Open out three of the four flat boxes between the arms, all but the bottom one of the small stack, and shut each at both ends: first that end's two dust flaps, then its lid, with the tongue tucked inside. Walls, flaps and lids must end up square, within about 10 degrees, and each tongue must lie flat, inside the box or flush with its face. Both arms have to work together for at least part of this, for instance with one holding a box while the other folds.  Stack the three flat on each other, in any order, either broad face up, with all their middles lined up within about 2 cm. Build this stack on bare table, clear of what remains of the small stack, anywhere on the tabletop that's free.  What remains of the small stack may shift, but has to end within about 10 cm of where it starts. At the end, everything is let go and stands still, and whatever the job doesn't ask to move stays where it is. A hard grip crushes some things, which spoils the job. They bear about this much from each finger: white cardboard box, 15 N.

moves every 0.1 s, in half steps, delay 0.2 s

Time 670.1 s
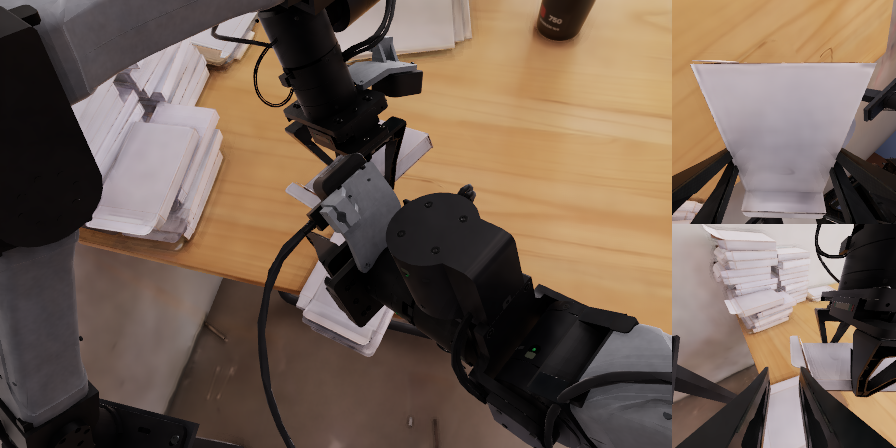C562 R485600307434539564569499572032 L494610325525590465561458433086

R509530506492502495500 L501496494
R506518506 L503494493
R499484503 L492500505
R498476504505502504500 L488502510507502503500
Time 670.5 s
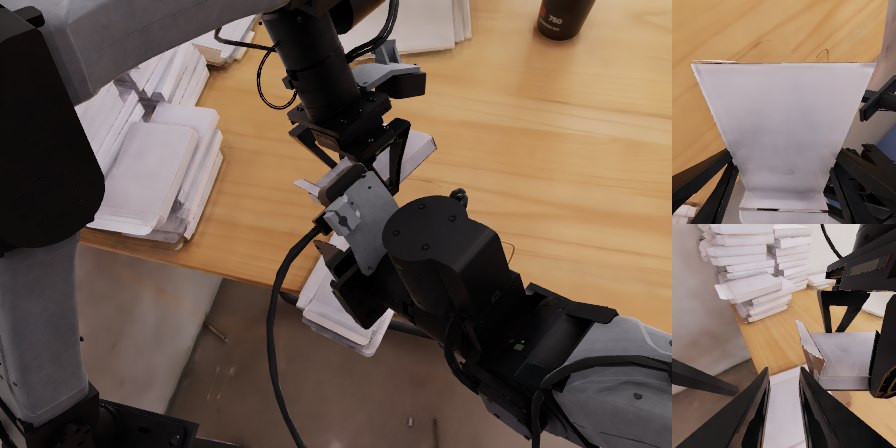C562 R487607307436545562569500572032 L496610323527589463561454435086

R498478504505502504500 L488502510507502503500
R498478504503502505500 L488502510507502503500
R498478504505502504500 L489502509507502503500
R498478504505502504500 L489502509507502503500
R499480506505502504500 L491500508507502503500
R499480506 L494498506
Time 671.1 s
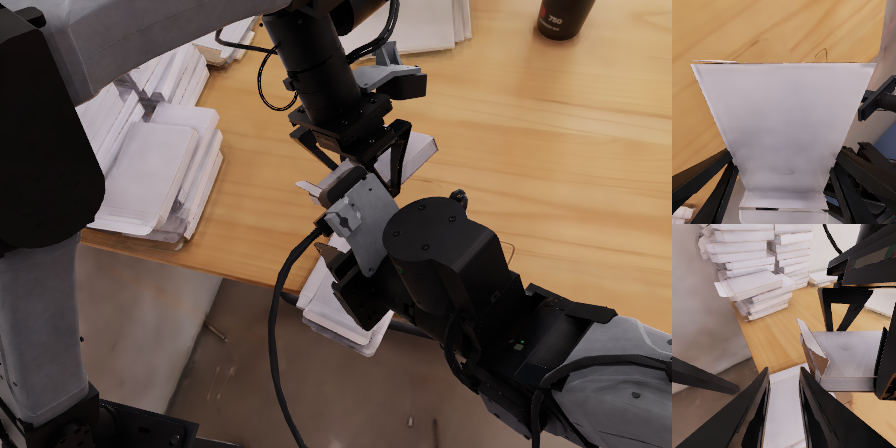C562 R487607307436545562569500572032 L496611323526589463561455435086

R499480506 L496496505
R498484504 L498496501
R498486504 L500496500
R498488504
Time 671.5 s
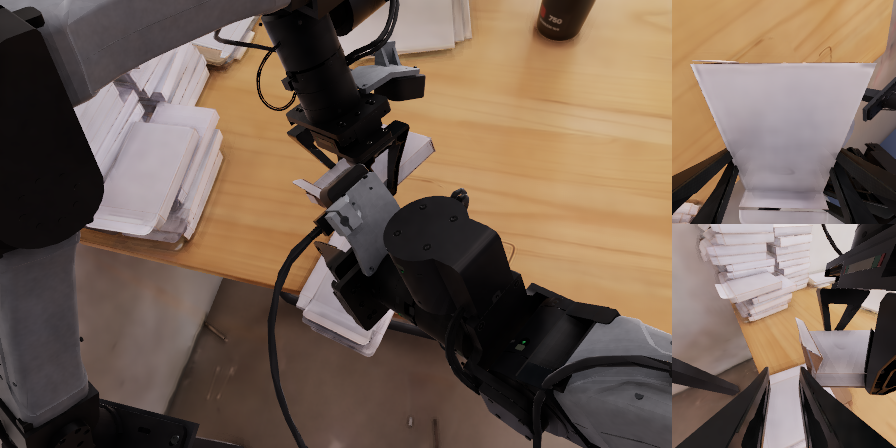C562 R487607307436545562570501572032 L495611323525590464561457433086

R498492504
R499494503
R499494503
R499494503
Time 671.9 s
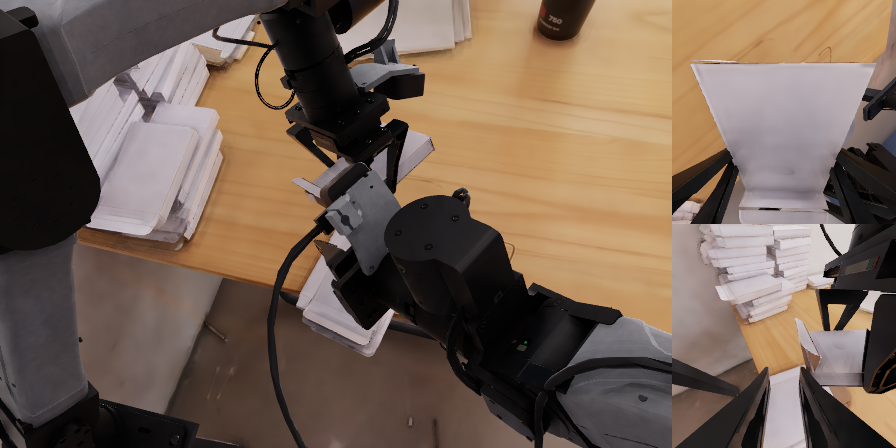C562 R487606307436544562570500572032 L495610323525590465560457433086

R499494503
R499494503
R499494503
R499494503
R499494503
R499496503
R499496503
R499496503
R499496503
R499496503
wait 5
R501492494502502499500
R504488488504502500500
R514480481507502496500
R522476474507498493500
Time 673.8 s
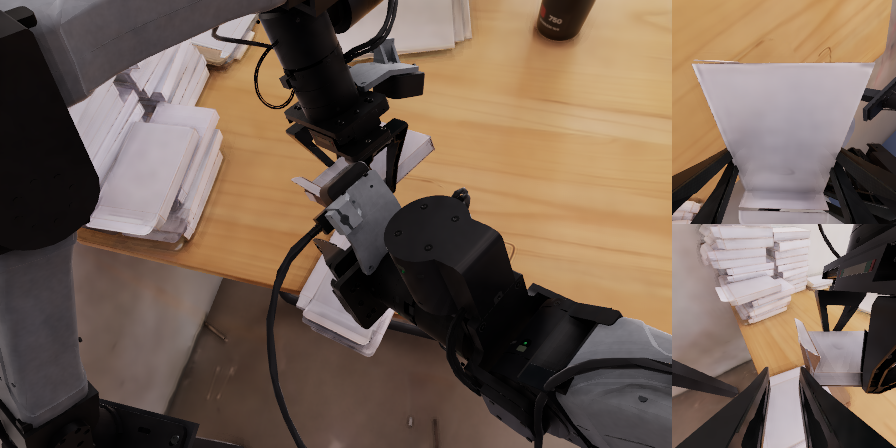C562 R487605307436543563570500571032 L495610323525590465560457433087

R525480479511492484500
R525512484510484470500
R520540494509478461500 L500498504
R514538503510474460500 L502498503
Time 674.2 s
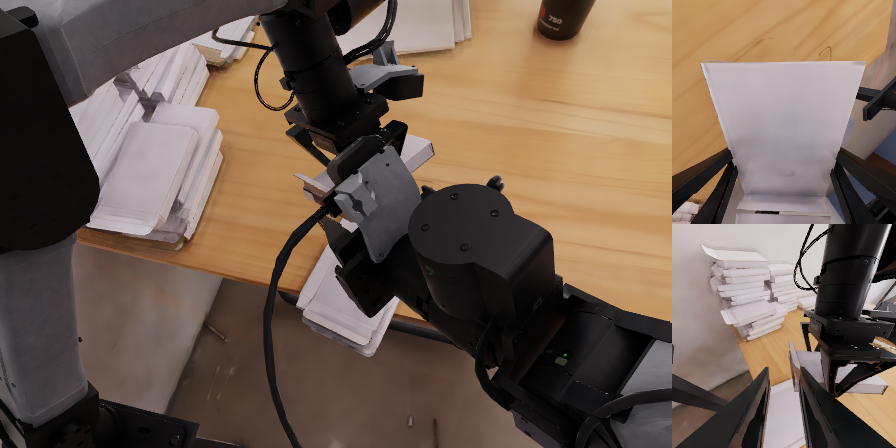C562 R490592308437534570572494569032 L494610323525590464561457433086

R499534498511472465500 L502498503
R487536491508470469500 L504498502
R486538490504476476500 L504498502
R491544489497482481500 L504498502
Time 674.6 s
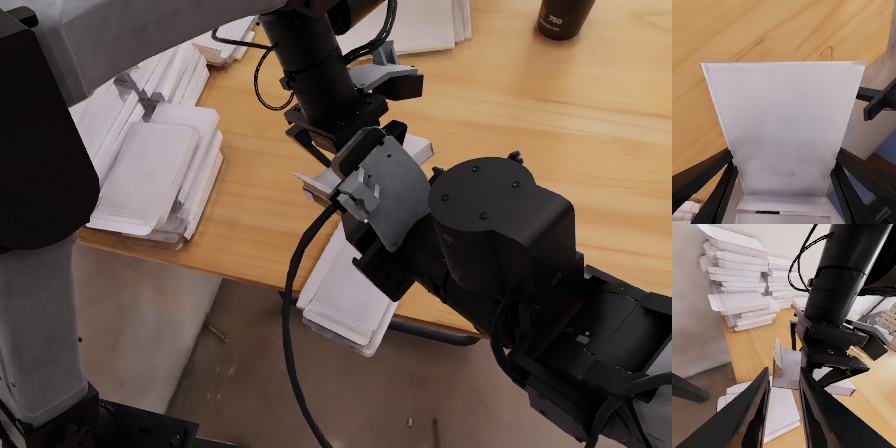C562 R493591311439537570567477571032 L494611323525590465561457433086

R495550489491488486500 L502498503
R495552489488490489500 L502498503
R495554489488490489500 L504498502
R495552489486490490500
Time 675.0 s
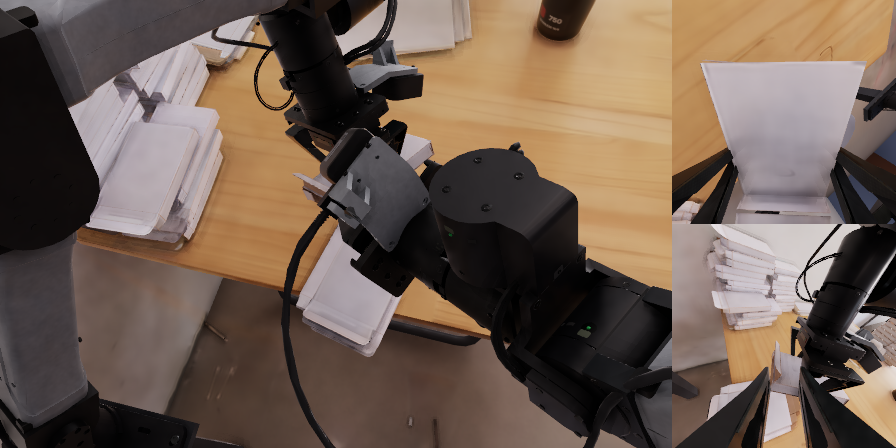C562 R492590311437536569562470572032 L494611323525590465561457433086

R494552487486492490500
R494542487489492493500
R491524486493492497500
R493514488496494498500
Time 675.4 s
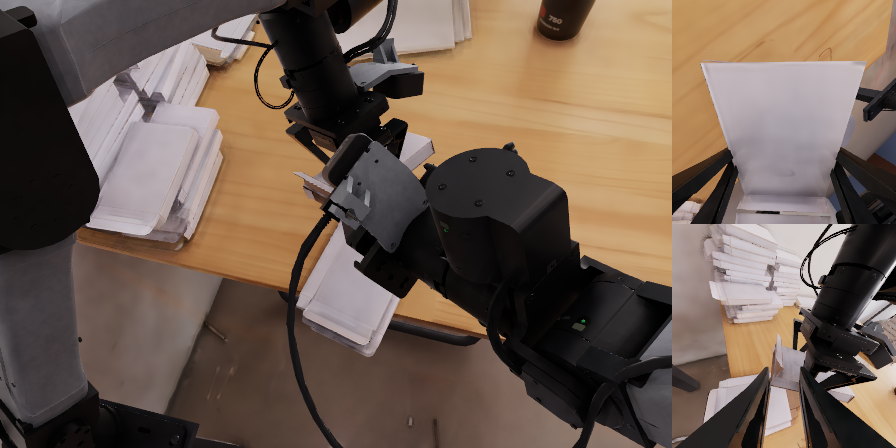C562 R493595311438541567560470574032 L495610324525590465561457433086

R496512490
R497512492
R500508496
R502508496
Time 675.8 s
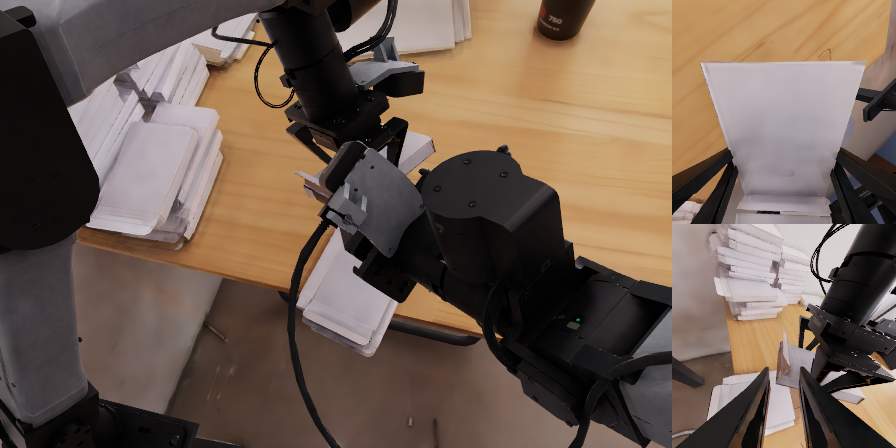C562 R492595310437542565559470575032 L495610324525590465561457433086

R502506496
R502506496
R502506496
R503506498
R503506498
R503506498
R502504499
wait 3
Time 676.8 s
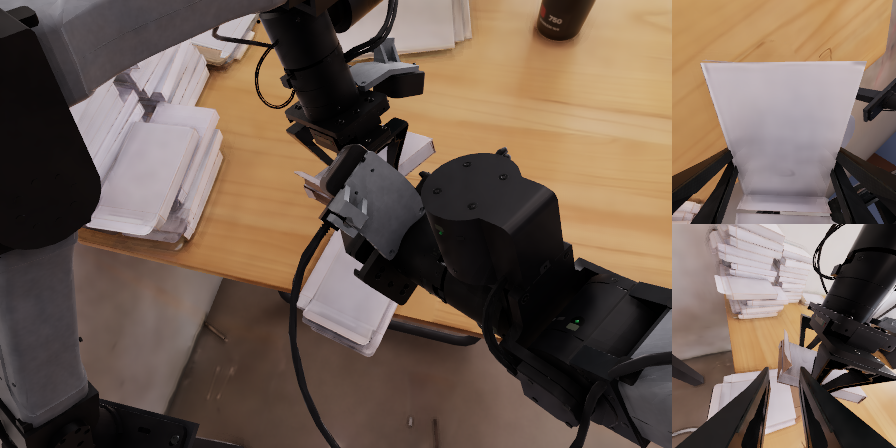C562 R492596310437543565558471576032 L495610324525590465561457433086

R499498498509494492488
R496496498519488481488
R493494497526484474494
R493492497530480469500
R492490498532478468500
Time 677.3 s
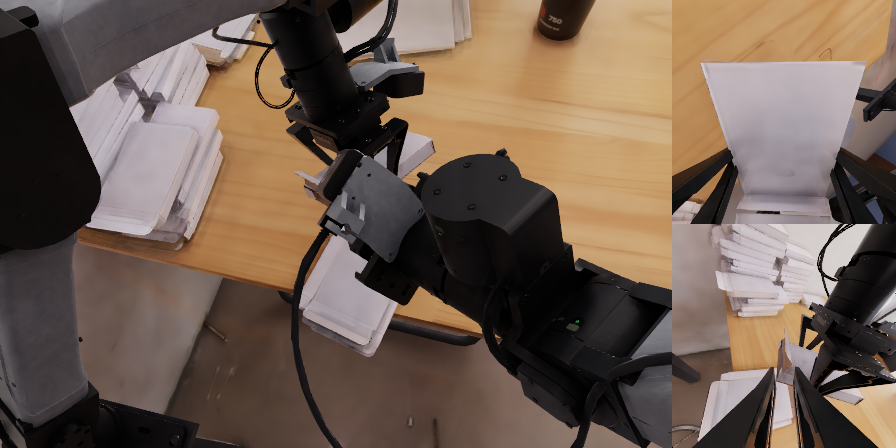C562 R492596310437543565554465576021 L495610324525590465561457433086

R492488498534478467500
R490484499535478466500
R488482500536478468500
R488476503537478469500
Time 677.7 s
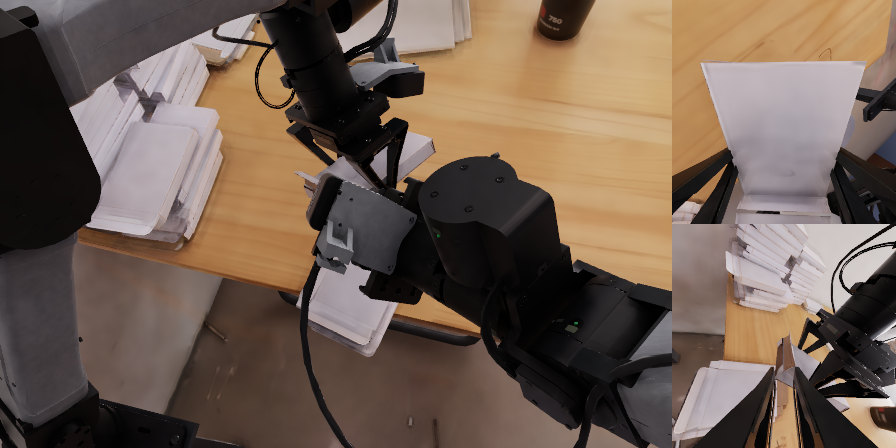C562 R492598309437545564537445575021 L495610324525590465561457433086

R489474505537478469500
R489474505537478469500
R489474505537478469500
R489474505529484479500
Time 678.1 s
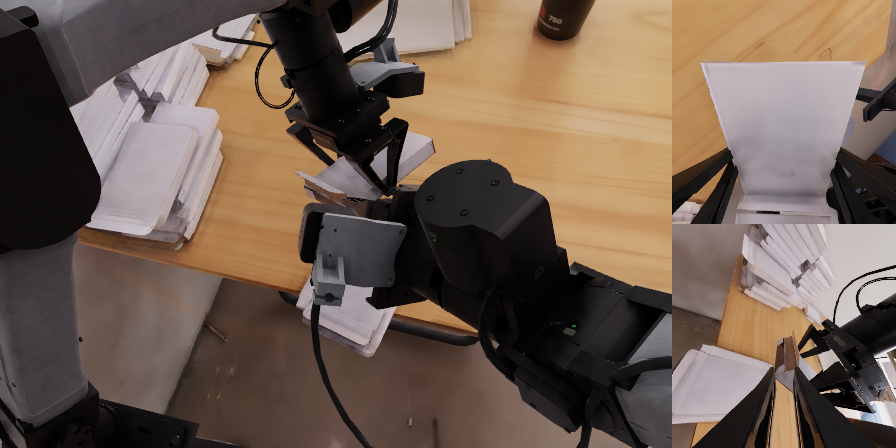C562 R491598308438546563520431570021 L495610324525590465561457433086

R489474505520490487500
R490474506512496497500
R490472506509498499500
R490472506507500503500
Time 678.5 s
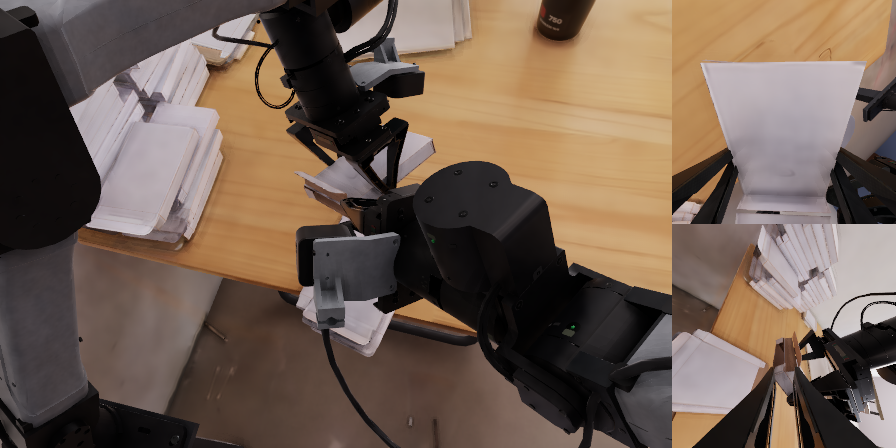C562 R491598308438547563505422563021 L495610324525590465561457433086

R488472507507500503500
R488470507506500506500
R493476507505500504500
R496486505
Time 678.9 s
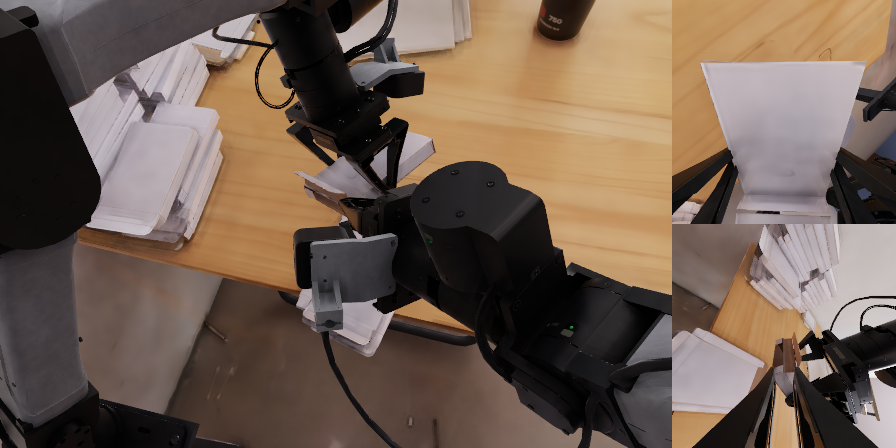C562 R490597308438546564505421561021 L495610324525590465561457433086

R498492501
R498494501
hold
hold
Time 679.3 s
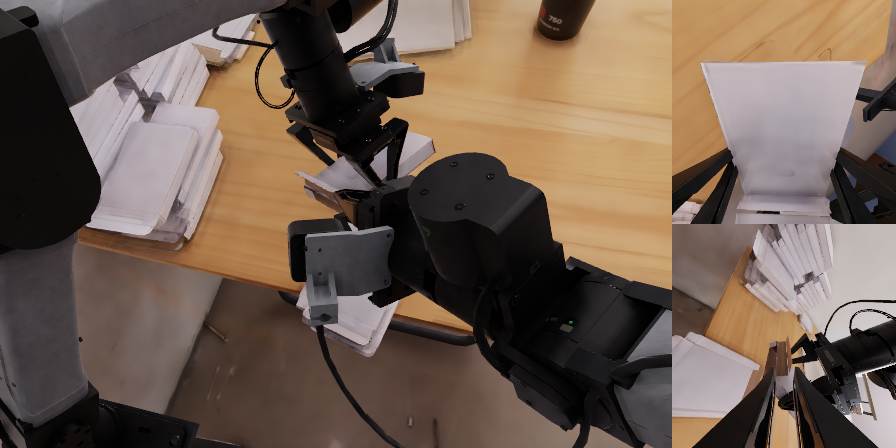C562 R490595309438545564506421561021 L495610324525590465561457433086

hold
R502494506495500503500
R503490512487500506500
R500492514488502507500
R496500512491500508500
R492514514492500505500
